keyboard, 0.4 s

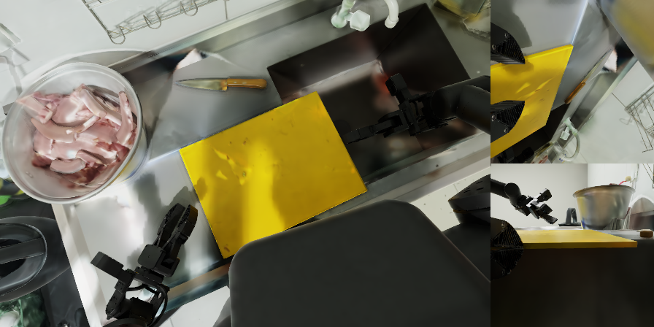R 285 775 191, -94 15 -29, 14 99 5, 0. L -149 712 -6, 38 30 87, 71 -70 -7, 46. Camera 780, 0 99 15, 100 0 0

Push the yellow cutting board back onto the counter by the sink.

R> a18 f1 s7 q1 L> x1
